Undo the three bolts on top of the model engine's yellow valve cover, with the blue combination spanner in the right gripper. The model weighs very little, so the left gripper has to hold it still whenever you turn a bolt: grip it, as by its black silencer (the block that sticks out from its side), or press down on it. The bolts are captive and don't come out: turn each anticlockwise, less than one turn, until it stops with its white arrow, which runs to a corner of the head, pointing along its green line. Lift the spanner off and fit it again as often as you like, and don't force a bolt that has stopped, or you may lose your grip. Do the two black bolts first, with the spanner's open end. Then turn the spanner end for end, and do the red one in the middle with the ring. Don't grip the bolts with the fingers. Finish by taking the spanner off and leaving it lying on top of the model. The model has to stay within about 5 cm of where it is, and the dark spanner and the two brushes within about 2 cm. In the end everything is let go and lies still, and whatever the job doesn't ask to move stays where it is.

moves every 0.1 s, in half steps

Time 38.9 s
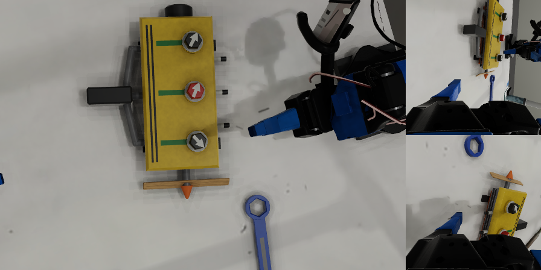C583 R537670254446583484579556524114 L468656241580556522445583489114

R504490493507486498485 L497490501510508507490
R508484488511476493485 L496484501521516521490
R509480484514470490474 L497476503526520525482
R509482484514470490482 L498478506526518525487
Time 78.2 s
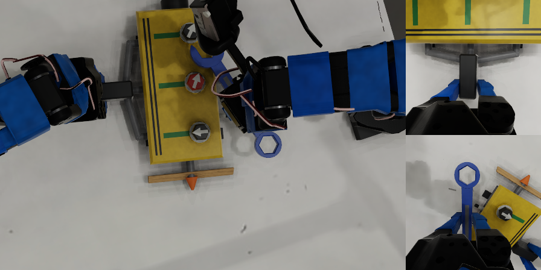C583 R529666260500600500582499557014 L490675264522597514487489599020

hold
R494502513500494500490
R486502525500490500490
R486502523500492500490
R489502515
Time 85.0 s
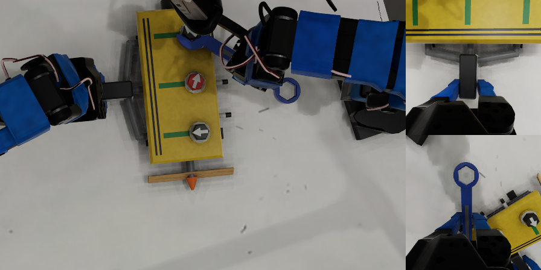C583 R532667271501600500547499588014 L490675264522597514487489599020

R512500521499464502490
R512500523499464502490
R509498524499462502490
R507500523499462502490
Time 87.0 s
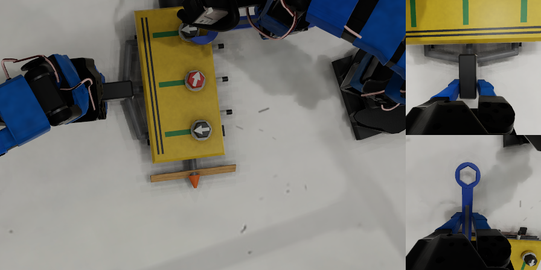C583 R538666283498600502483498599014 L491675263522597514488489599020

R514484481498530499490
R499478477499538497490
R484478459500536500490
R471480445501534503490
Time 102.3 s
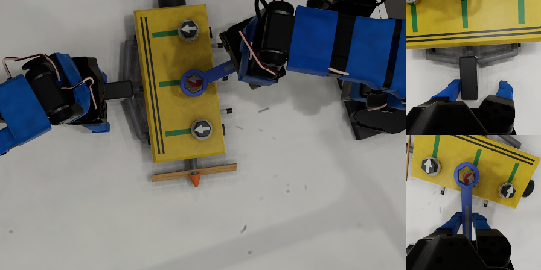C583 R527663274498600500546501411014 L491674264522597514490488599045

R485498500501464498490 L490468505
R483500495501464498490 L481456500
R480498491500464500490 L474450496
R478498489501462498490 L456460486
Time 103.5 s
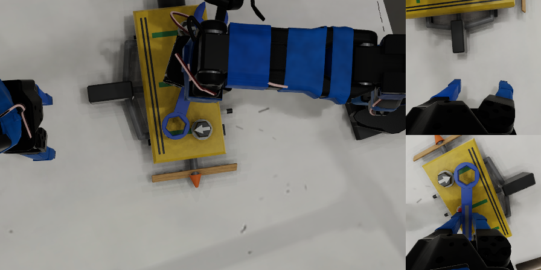C583 R513663268499600500597501474014 L477661256522597514491488599045

R478498485499464502490 L496502507
R480504485501464503490 L496502505
R480510485501462503490 L497500503
R480510490501464503490
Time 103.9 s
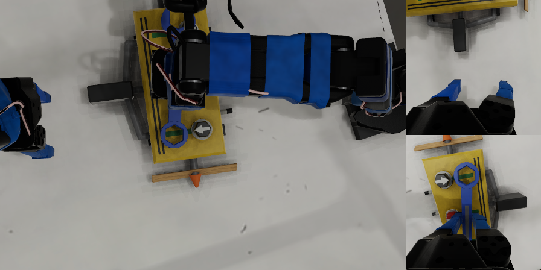C583 R509665265498600500600502502014 L477662257522597514490488599045

R480506491501468503490
R488504492499480502490
R498508493501492498490
R501510496499498496490
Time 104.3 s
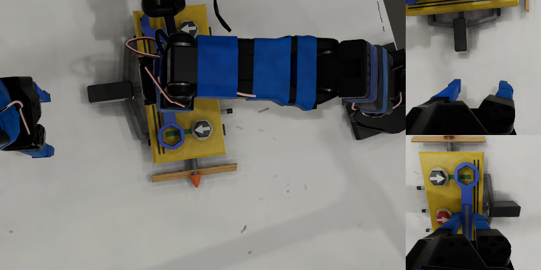C583 R507667265498600500599502514014 L477662257522597514490488599045

R503512497
R501512496
R501512496
R499504497
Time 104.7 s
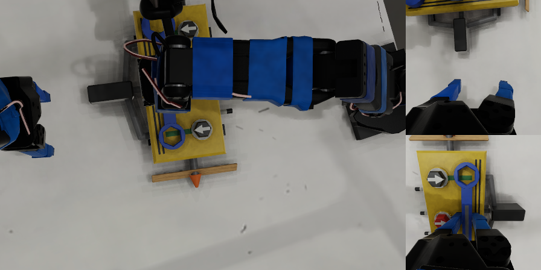C583 R507669265499600500599501514014 L477662257522597514490488599045

hold
hold
R501500496
R501502496
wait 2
R501498498500500500515
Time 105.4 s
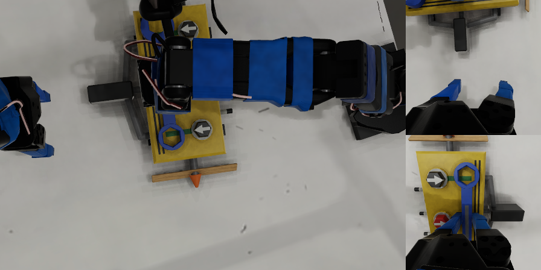C583 R507669265499600500599501515014 L477662257522597514490488599045

R503500499501500498515
R502500501501500498512
hold
R502490501
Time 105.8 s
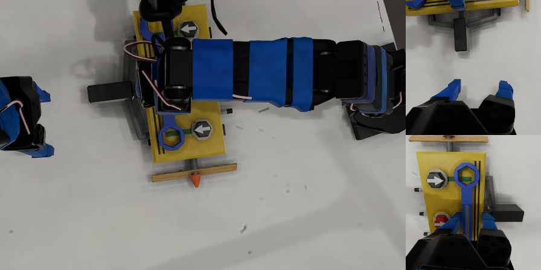C583 R507669264499600500599501515026 L477662257522597514490488599045

R504482501499500502500
R506470500500500506500
R508460501501500511500
R531466501499500502500
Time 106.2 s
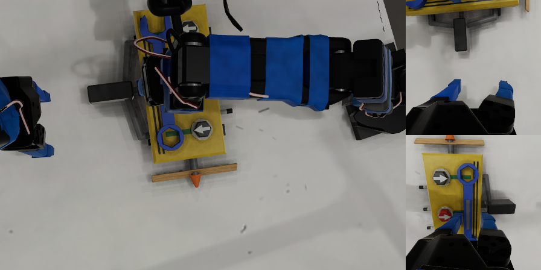C583 R508662264493600500599507515026 L477662257522597514490488599045

R546474500500500494500
R542486501501500492500
R535488501
R531490501
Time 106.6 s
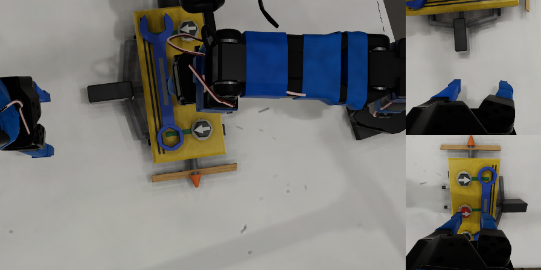C583 R515659264495600500599505515026 L477662257522597514490488599045

R527492500
R523494501
R518494502
R516496501
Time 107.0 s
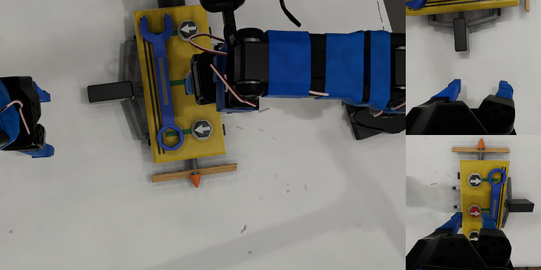C583 R519657264496600500599504515026 L477662257522597514490488599045

R515494500
R515494500
R515496500
R510498501
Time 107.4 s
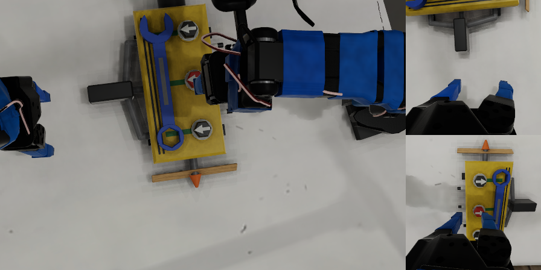C583 R521656264495600500599505515026 L477662257522597514490488599045

R506500502
hold
R504500501
R504498501
hold
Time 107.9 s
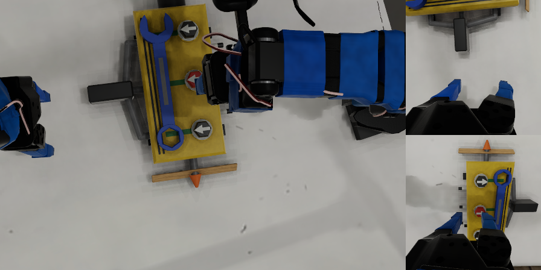C583 R522657264496600500599504515026 L477662257522597514490488599045

hold
hold
hold
hold
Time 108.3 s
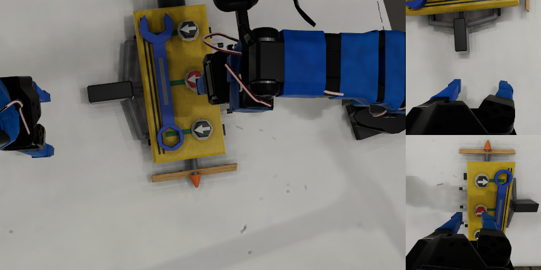C583 R522656264496600500599504515026 L477662257522597514490488599045

hold
hold
hold
hold
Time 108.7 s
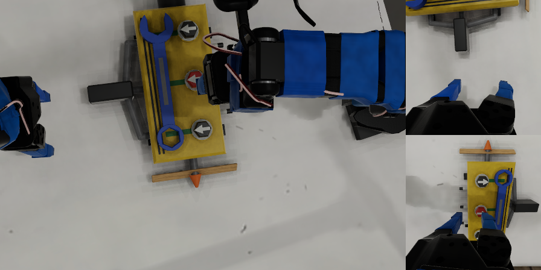C583 R522656264496600500599504515026 L477662257522597514490488599045

hold
hold
hold
hold
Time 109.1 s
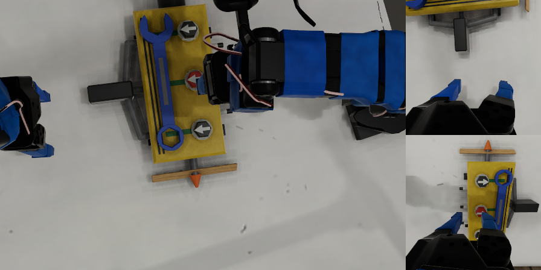C583 R522656264496600500599504515026 L477662257522597514490488599045

done
